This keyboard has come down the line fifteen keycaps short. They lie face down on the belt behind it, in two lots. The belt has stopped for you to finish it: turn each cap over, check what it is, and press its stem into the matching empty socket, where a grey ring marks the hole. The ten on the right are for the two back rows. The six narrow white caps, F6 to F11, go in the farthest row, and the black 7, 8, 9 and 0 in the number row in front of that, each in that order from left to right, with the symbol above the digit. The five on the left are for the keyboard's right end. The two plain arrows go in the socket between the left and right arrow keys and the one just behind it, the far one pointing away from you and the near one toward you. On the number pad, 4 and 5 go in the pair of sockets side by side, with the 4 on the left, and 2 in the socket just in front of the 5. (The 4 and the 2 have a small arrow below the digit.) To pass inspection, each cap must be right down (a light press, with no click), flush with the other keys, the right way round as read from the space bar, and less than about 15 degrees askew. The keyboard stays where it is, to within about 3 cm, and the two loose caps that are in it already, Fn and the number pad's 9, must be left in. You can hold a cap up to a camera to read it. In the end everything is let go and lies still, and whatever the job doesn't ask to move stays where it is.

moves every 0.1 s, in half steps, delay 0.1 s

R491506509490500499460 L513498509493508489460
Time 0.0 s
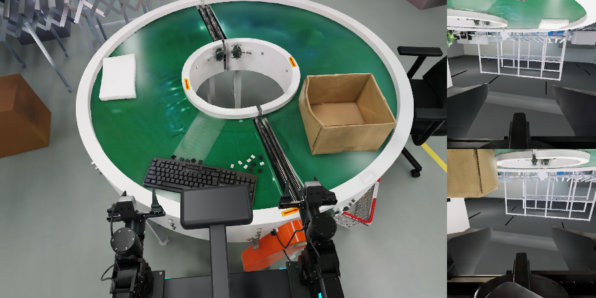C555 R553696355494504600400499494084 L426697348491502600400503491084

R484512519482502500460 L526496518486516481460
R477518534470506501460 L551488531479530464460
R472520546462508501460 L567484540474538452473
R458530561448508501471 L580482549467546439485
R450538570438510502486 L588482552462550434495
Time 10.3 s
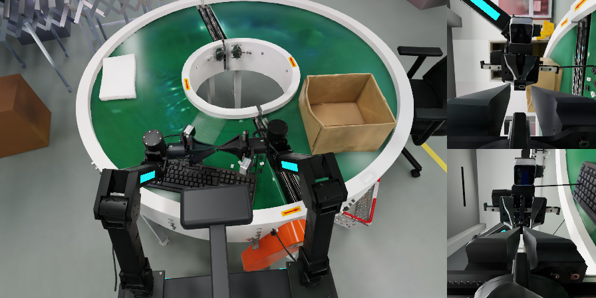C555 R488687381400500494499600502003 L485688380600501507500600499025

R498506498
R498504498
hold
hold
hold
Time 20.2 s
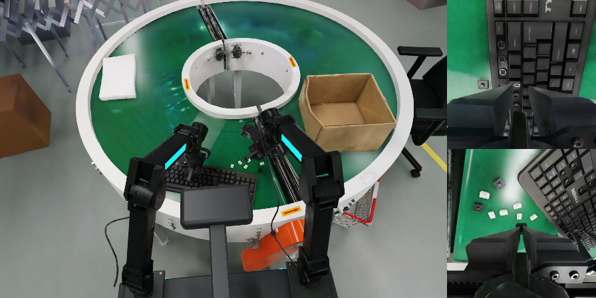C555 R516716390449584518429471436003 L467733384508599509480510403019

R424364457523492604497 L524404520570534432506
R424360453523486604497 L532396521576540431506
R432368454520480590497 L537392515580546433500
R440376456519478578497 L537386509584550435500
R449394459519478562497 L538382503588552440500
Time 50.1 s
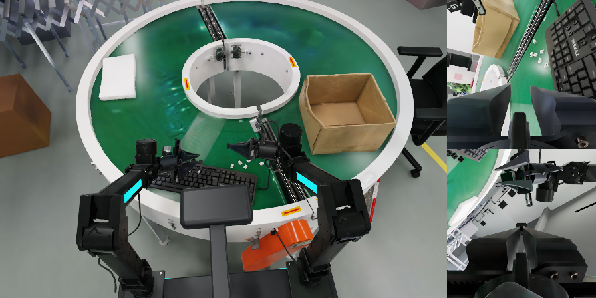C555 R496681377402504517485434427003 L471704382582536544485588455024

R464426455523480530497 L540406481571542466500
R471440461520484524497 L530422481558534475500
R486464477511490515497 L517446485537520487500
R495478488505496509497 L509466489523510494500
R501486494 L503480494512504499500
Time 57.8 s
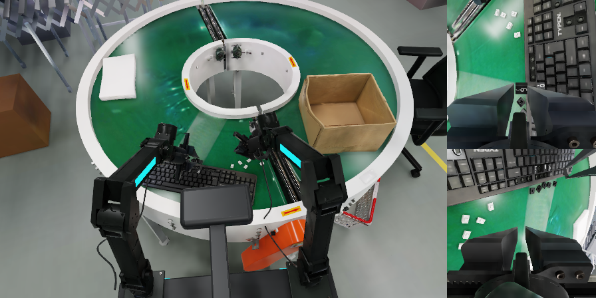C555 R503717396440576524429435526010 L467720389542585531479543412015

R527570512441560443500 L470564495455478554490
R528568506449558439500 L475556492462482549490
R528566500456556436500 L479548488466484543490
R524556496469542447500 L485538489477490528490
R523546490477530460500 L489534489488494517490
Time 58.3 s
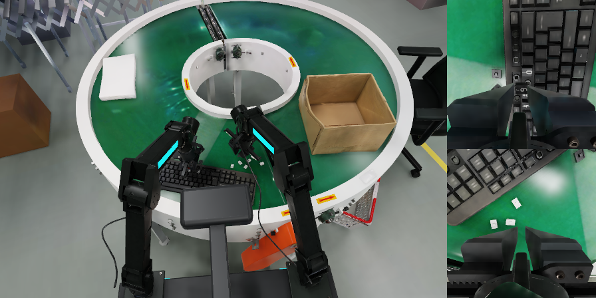C555 R504732400485599506432486572010 L463733390506599508480509402015

R521524494488518477500 L493520493495496508490
R516508495495508486500 L492508497498496504490
R512500497499504492500 L494506495
R510502499501502494500 L497506494
R510502499 L497506494
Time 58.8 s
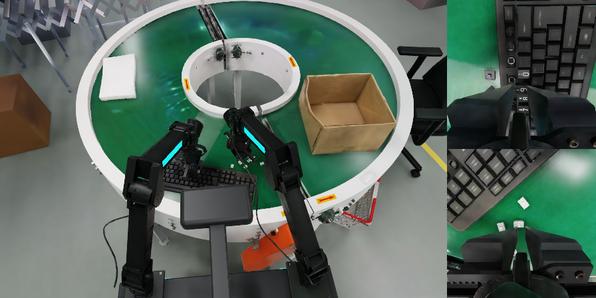C555 R506736399497600499438499579010 L463735389502600506480506402015

R510502499 L494506495
R508502499 L494504495
R504500498 L496502496
hold
hold
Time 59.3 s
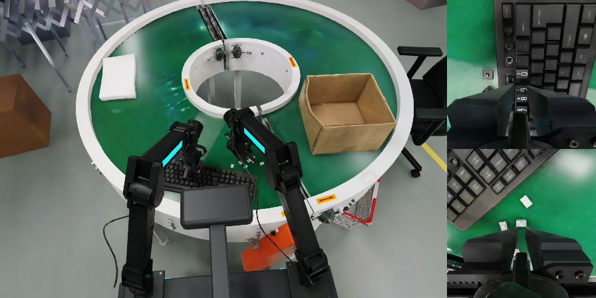C555 R507737399500600499439500579010 L463736389501600505481505402015

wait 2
R500506500 L500504500
R500514500 L498510500
R500518502 L500510502
R500518504 L500506504
R500516504 L500502504
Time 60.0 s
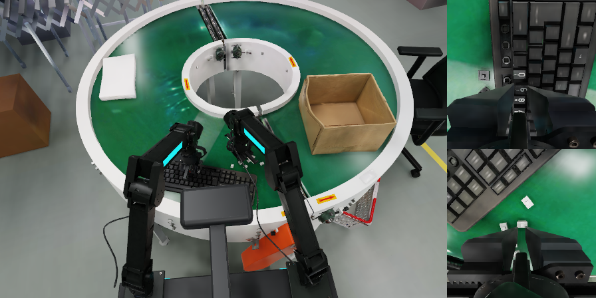C555 R507738399500600499439500579010 L462737388501600504482504402015

R500514502 L500502504
R500516500 L500502504
R500516500 L502502504
R500516500
R500514500 L500504502
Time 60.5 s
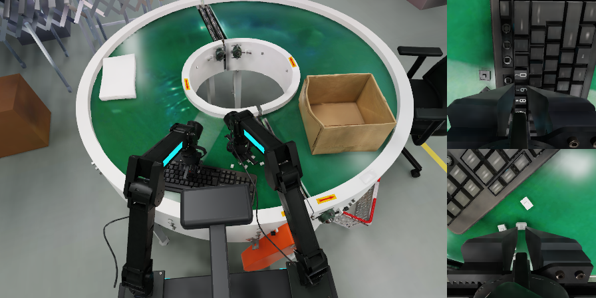C555 R507740399500600500439500579010 L462738389501600504482504402015

R500514500
R500512502 L500504502
R500512500 L500508502
R502510500 L500506500
R500508500
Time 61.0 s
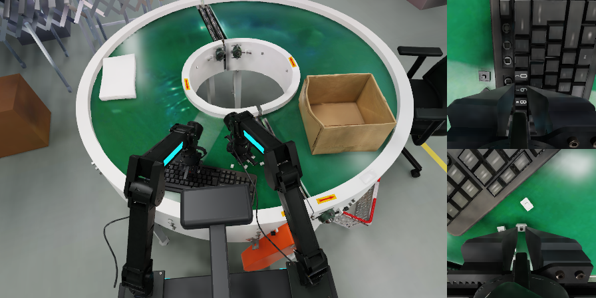C555 R507741399500600500439500579010 L462739389501600504482504402015

R500508502
R500508500
R500506500
hold
hold
R502502500500500500490 L500502500500500500514
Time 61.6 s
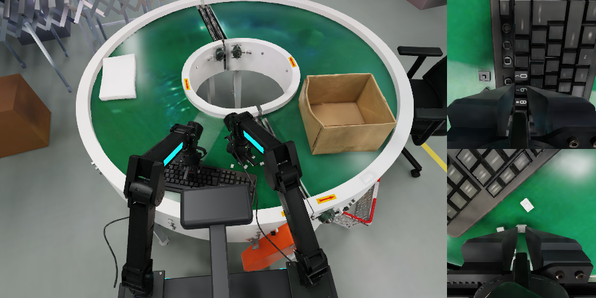C555 R507742399500600499439500579010 L462739389501600504482505402015

R500502500500500500490 L500502500500500500505
hold
L499500494
L498500496
hold
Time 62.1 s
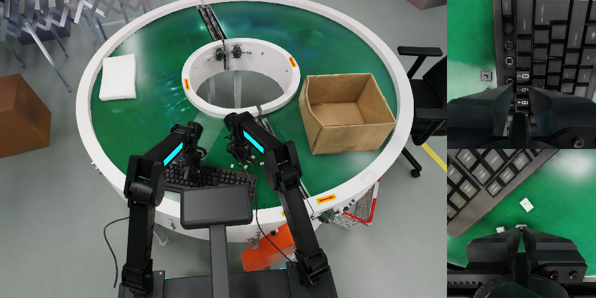C555 R507742399500600500439500579003 L462739389501600506482506402020

hold
R500482500 L500496498
R500462498 L500492498
R496436496519484514498 L500488498
R493418491538468525498 L500486500
R476392494561452542498 L502472500507502493500
R466382493572444551498 L504458502516506483500
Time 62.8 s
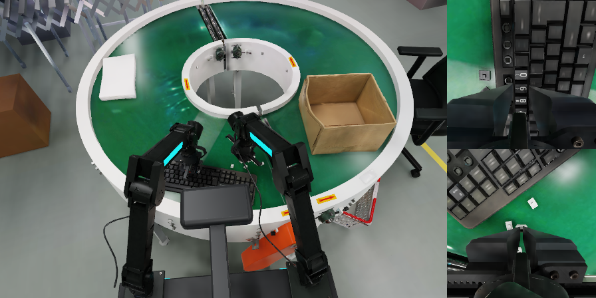C555 R508732396490599511431485571003 L462738388501600504482504402019

R459378484576440553498 L512434505535516463500
R457376482578438553498 L523416516557526445500
R454376474580436553497 L534402519570534434505
R453370470582436553497 L541394516578540431505
R453366464582436553497 L547390508582546433500
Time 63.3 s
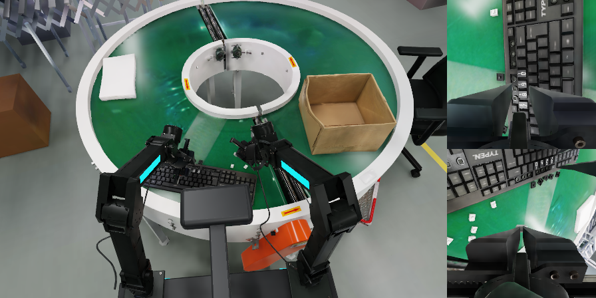C555 R502709388442569543429431515003 L463724385535589529477538410022

R454364458584436554497 L548384506584550435500
R456366450584436554497 L550380502588552440500
R459364444584436554497 L549378494589554444500
R463370442580440549497 L545378486589554450500
R469380441574444547497 L544380480588554454500
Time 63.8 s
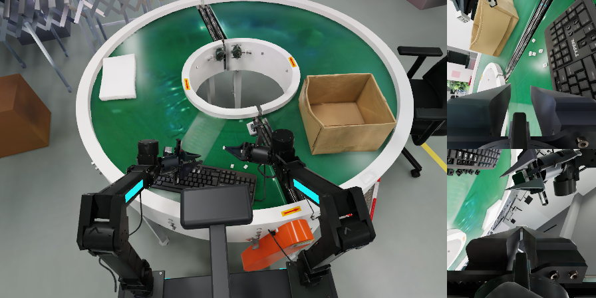C555 R493685378406513531471421446003 L472705383581537545485587453024

R477406446559456535497 L536400479575546465500
R482424450548464528497 L526416478562536475500
R491450467529478515497 L516442481541522488500
R498470480515488507497 L507464485523512494500
R499484488508494501497 L503478490512506497500
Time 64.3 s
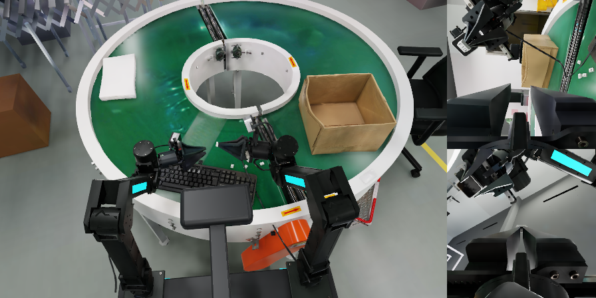C555 R489670371401484506505441419003 L477691380595502530500600493024

R499490490506496501497 L503484492512504499500
R499490490506496501497 L503484492512504501500
R499490490506496501497 L503484492512504501500
R499492492 L503486494510504501500
R498494496 L502490496508502501500
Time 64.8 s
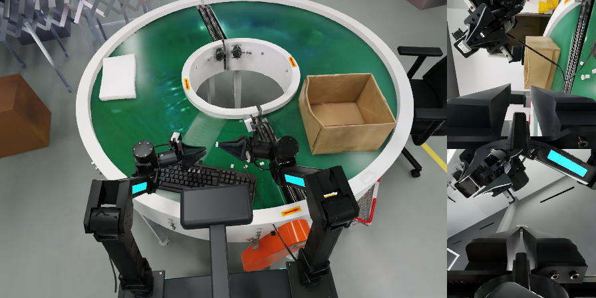C555 R489669370402483504507443418003 L478690379596501529501600495024

R498496498 L500492498
L500496500
hold
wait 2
R502508504476498498497 L506500503504504500500
R503514508452496496497 L512500503508508501500
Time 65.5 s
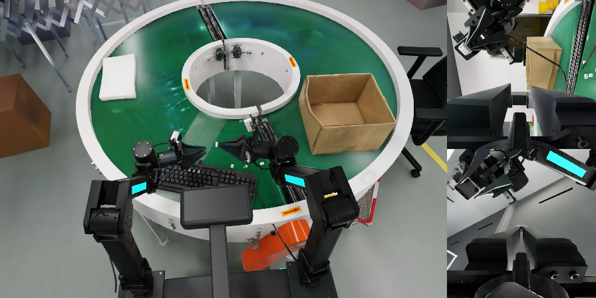C555 R489669370401483503508442419003 L478688379596500528500600499024

R505526514424492495497 L520502502514514503500
R504532518408490494497 L524502502518520504500
R504534520398490495497 L526502500518520504500
R504536520396490495497 L526504498518520504500
R504538520396490493497 L524504498516518503500
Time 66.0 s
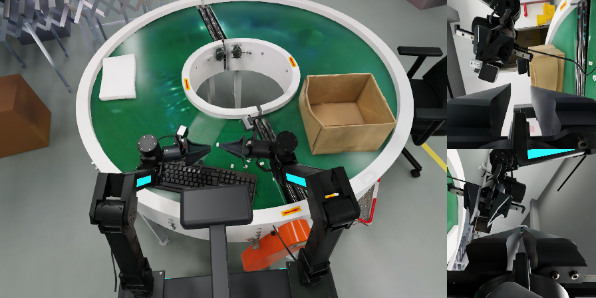C555 R489674372401489505509406467003 L482688380599499516499599511024

R504536518396488493497 L518506500514514503500
R502536518396488495497 L510506499506508503500
R502538518394490495497 L504506498
R503536516396490493497 L502506500
R503534516396490493497 L502504500
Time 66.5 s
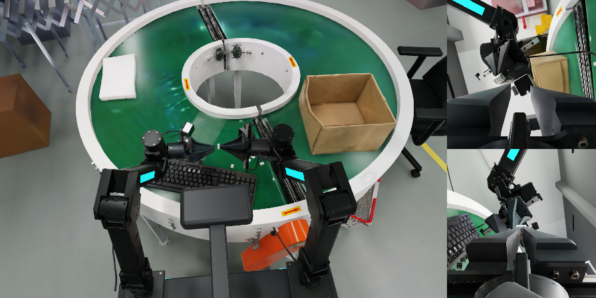C555 R490681376400497501503411545003 L485688380600500508498598520024

R501536516396488495497 L502504500
R499536516396488495497 L502504500
R493528511410490494497 L502504500
R489518507422492495497
R492512501452496498497
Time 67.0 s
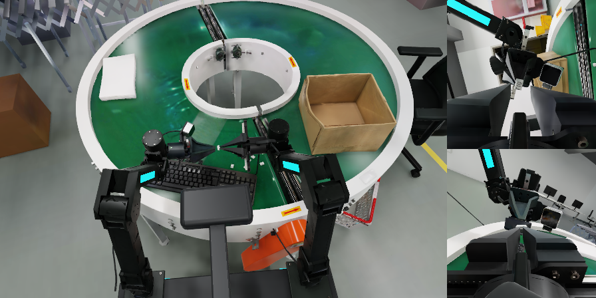C555 R489686380400500494494465593003 L485688380600500508498598519024

R496508500476498498497
R500504500492498499497
R500506500
R500506498
R500506500
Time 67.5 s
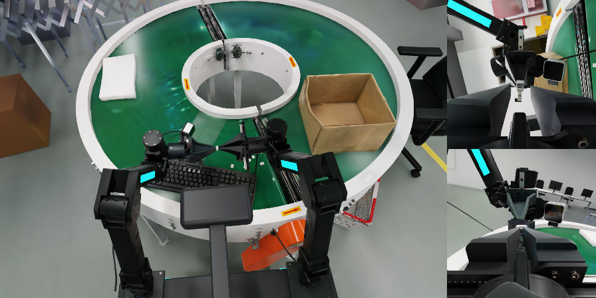C555 R488687380400500492492479597003 L485688380600500508498598519024

R500504500
hold
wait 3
L504500500
L508500501
L508500501
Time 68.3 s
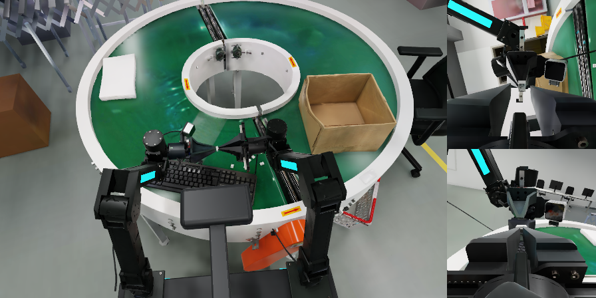C555 R488687380400500492492480598003 L486689380600500507498598519024

L508500503
L504498504
L502498504
L500498504
L500498504
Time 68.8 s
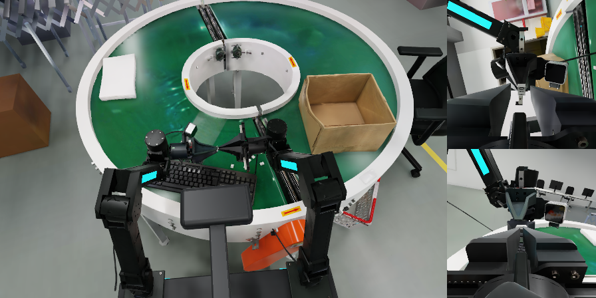C555 R488688380400500492492480598003 L487689380600500506498598519024

L500498504
hold
L500500502502498498476
L500500502502498498476
L500500500500500500489
L500500500500500500492
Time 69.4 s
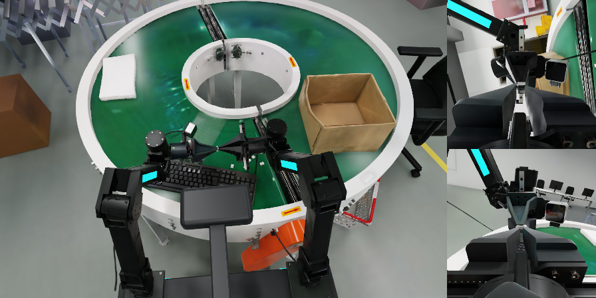C555 R488688380400500492492480598003 L487689380600500507499598520009

L500500500500500500492
L500500500500500500492
R500500500502502500514
R500500500500502500507
hold
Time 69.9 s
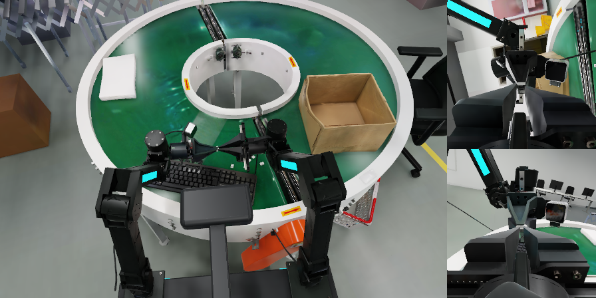C555 R488688380400500492492480598009 L487689380600500507499598520009

hold
hold
hold
hold
hold
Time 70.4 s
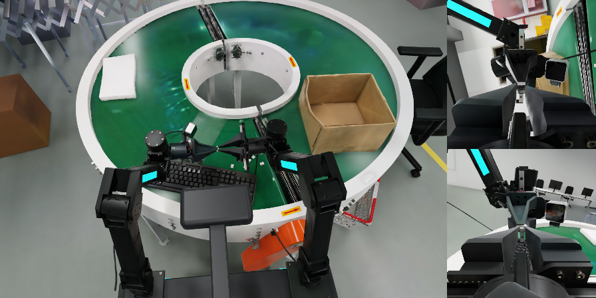C555 R488688380400500492493480598010 L487689380600500507499598520009

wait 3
R516504503504502498500 L492502499498498502492
R530506507508504499500 L484506501494496501492
R543522516529518491500 L484516503483488507492
R544534520548528482500 L483526507475482512492
R546550530563530465500 L485540513462470521492
R545560536573530452500 L484554517454464526492
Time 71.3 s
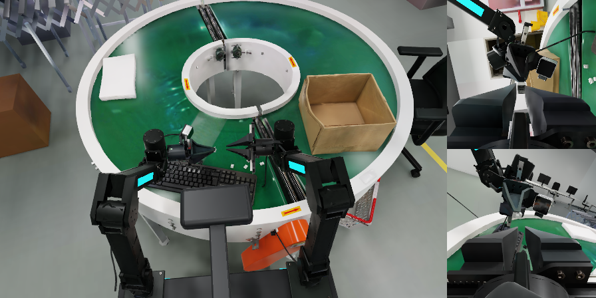C555 R495691383401508506503461592010 L485691381599506515492599507009

R543566536574518438500 L482562519447458529492
R541566536573508428500 L484564517447458533492
R539566532567492422500 L486560517449458536492
R538564529562482417500 L489558515447458535492
R532564525554466416500 L487560515446458537492
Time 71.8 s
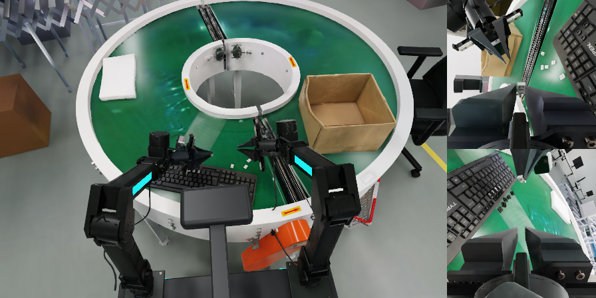C555 R505705392416545529479422559010 L481704385583541537473589462009

R532568523544458416500 L485560513446458539492
R532566519536448417500 L485564511446458543492
R531562517529442418500 L483568507446458545492
R531560515523434422500 L484568505448460548492
R529560513515428425500 L482566502450460548492
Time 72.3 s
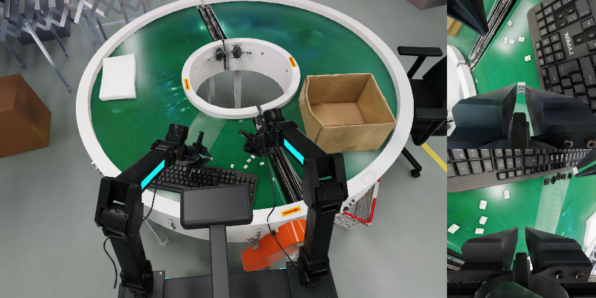C555 R511718398447581525420443516010 L480717390552578534467555424009

R529558509506422430500 L482564498449460550492
R528558506500418434500 L480564494451462552492
R524556502493418439500 L479558488456468546492
R520554498489418445500 L479550484462472543492
R517546491486436459500 L483540486475482530492
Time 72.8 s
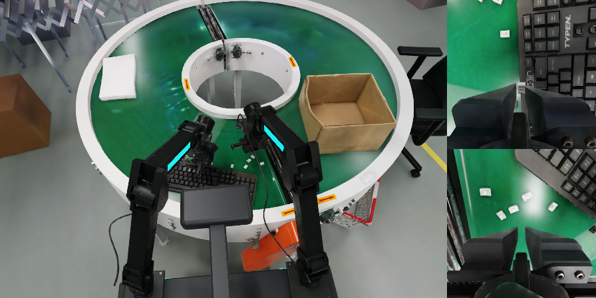C555 R515730403485598508409489459010 L479730392513598512477515404009

R513540491487452471500 L485538487484490519492
R511522493491474485500 L489522489491494509492
R507510493495488493500 L491510493495496506492
R505504494 L491502493
R502504496 L493502493
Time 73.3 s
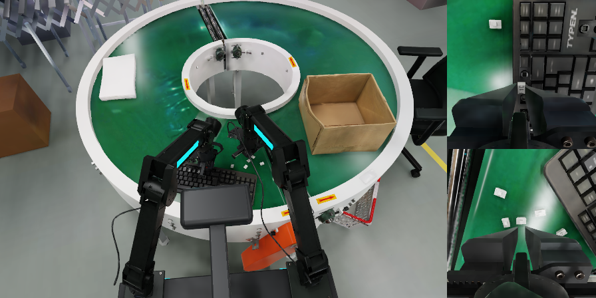C555 R517736402500600501422500437010 L478736391504600505481506402009

R502504496 L493502493
R502504496 L491502493
R500504498 L493502493
R500504498 L496502496
L498502496
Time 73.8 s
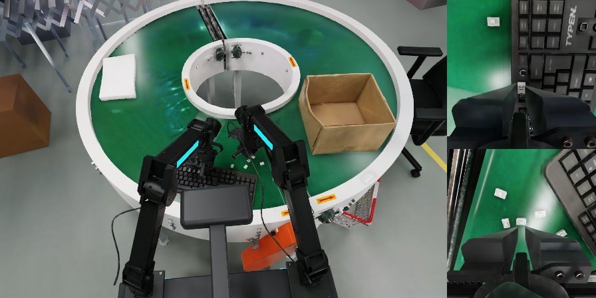C555 R517736402500600500423500437010 L477736391502600505482505402009

hold
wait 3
R500508500 L500504500
R500516500 L500510502
R500518502 L500510502
R500518504 L502508502
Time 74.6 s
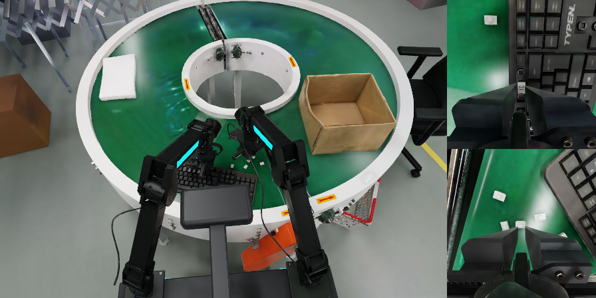C555 R517738401501600499423500436010 L477737390502600504482504402009

R499510506 L502506502
R500508504 L502506504
R500508504 L500506502
R500508504 L500506502
R500508504 L502504502
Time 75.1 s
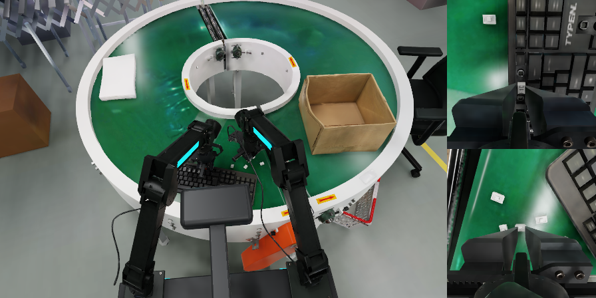C555 R517741401501600499423500436010 L477738390502600504482504402009

R500508504 L502504504
R500506504 L502504504
R500504504 L502506502
L502508502
L500506502
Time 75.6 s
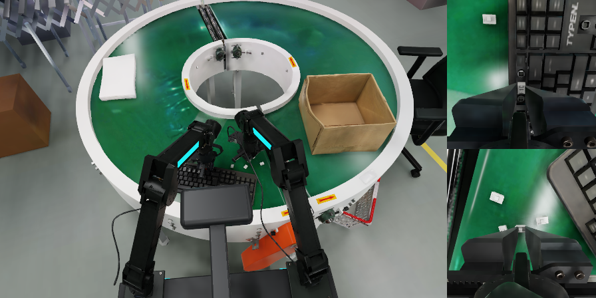C555 R517742402501600499423500436010 L477738390502600504482504402009

L500506502
hold
hold
hold
hold
R500502500500500500490 L500500500500500500514
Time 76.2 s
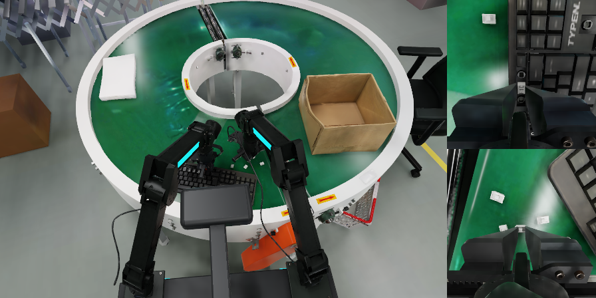C555 R517742402500600500423500436010 L477739390502600504482504402009

R500502500500500500490 L500500500500500500505
hold
hold
hold
hold
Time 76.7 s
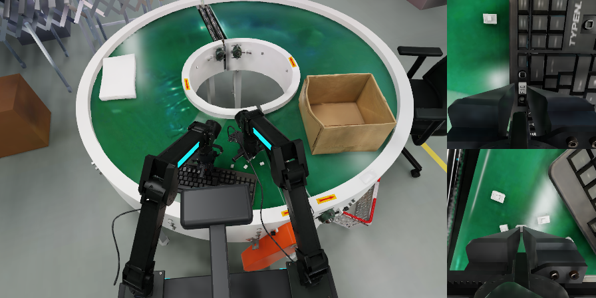C555 R517742402500600500423500437003 L477739391502600504482505402014

hold
R498482498 L502496500
R498464498 L502494500
R491432491510506525497 L502490502
R483408488520512548497 L502486502
R469380485529514575497 L502474502507504491500
R456370480532514587497 L502462502514506483500
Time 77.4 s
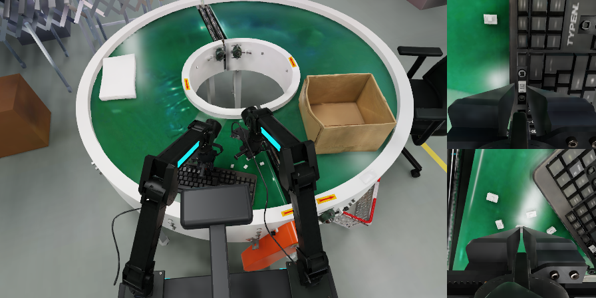C555 R516731398482598505421489439003 L477737390502600504482504402014

R443364465532506597497 L508436505533516463500
R437360460531502601497 L509420507551524446500
R436358454529492601497 L513408507564534433511
R436354450529486601497 L517400508572540430511
R440360450526480591497 L518398502576544432507
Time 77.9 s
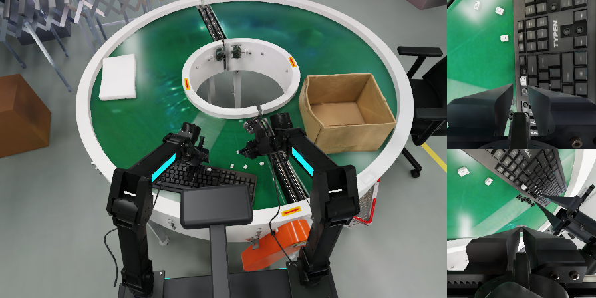C555 R505704387421557523443447437003 L476724387537589528477538411021

R446368451525478581497 L518392498580546437500
R456384456522478564497 L517388491582550441500
R462394456521480552497 L515384485585552443500
R468402459520482544497 L512384477587554449500
R470408459519482540497 L509384471588554454500
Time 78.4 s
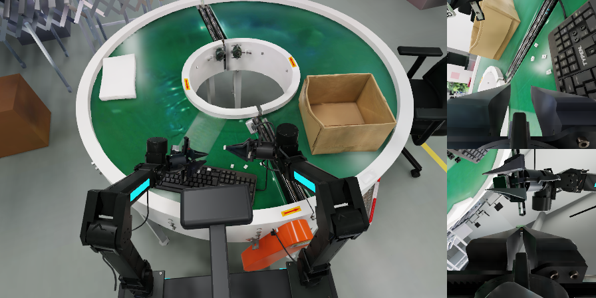C555 R494682376401505514486437424003 L477705384582537544486587453025

R475424464515484533497 L507402470575544467500
R481436466514486527497 L505422470560536475500
R490458479509492515497 L504450480537522487500
R497474492505498507497 L503472484520512496500
R500484500 L501486490510504499500
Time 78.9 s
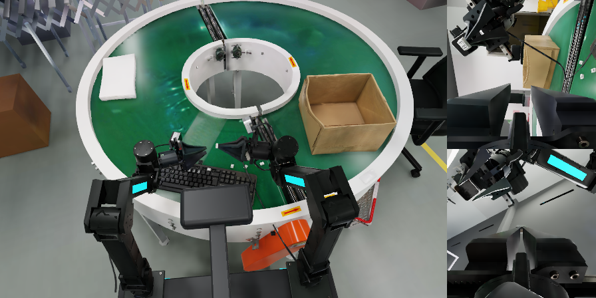C555 R489671370401484503507443418003 L478690380596502530500600494025

R500486500 L501490492508504499500
R500486500 L501488494508504499500
R500486500 L501490494508504501500
R500488500 L501492494
R500492500 L500494496
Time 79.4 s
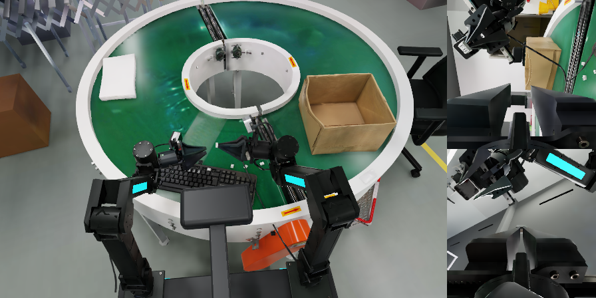C555 R489669370401484503507444418003 L478689379596500528501600497025

R500496500 L500496498
hold
hold
hold
R502506504476498500497 L506498503504504500500
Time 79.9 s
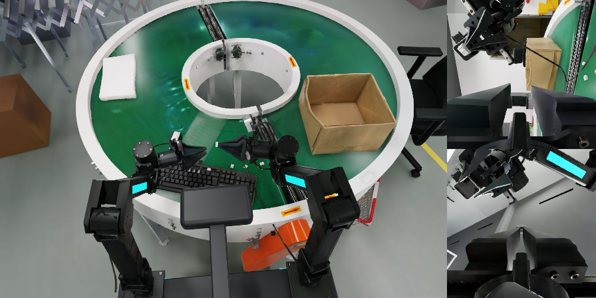C555 R489669370401483503507444417003 L478689379596500528500600498025

R501514508452494498497 L512498503508508501500
R503526514424492495497 L518500504514514503500
R504532518408490494497 L524502502518518504500
R504536518398488493497 L528504500518520504500
R505536516398486495497 L528506500518520504500
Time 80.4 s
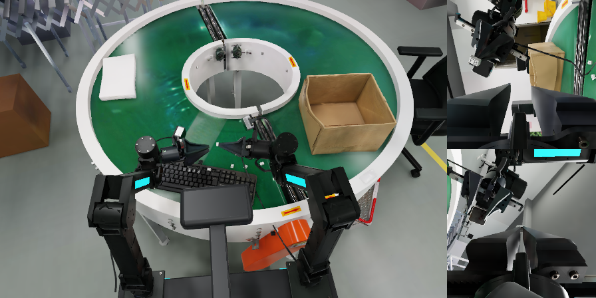C555 R489672372401488506508412453003 L481688380598499519499600508025

R505538514396486495497 L524504500516518503500
R503536514396486495497 L520504498514514503500
R503534514396486493497 L512506499506508503500
R503536512396486493497 L506508499
R503536512396486495497 L502508500
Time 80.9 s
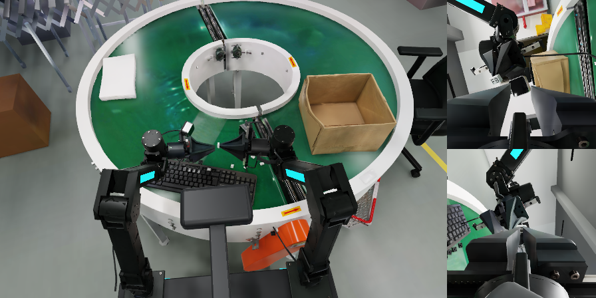C555 R490679376400496503505405531003 L485687380600500508499598520025

R503538512396486495497 L502508500
R501534512398486495497 L502506500
R499532510398486495497 L502506500
R493526505410488494497 L502506500
R490520503422490495497
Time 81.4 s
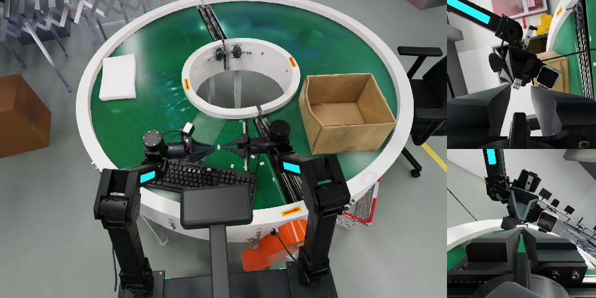C555 R489686380400500496497454589003 L485688380600500508498598520025

R492512499452492498497
R496508496478494500497
R499502494494496499497
R500502496
R500504496
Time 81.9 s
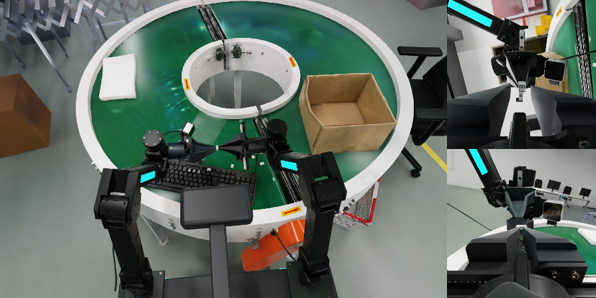C555 R488687381400500494494480598003 L485688380600500508498598519025

R500502496
R500502496
hold
hold
hold
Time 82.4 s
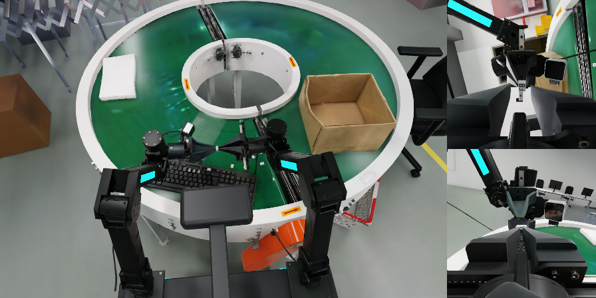C555 R488687380400500492493480598003 L485688380600500508498598519025

hold
L504500500
L506500501500502498500
L508500501
L508498501
L506494501
L502496502
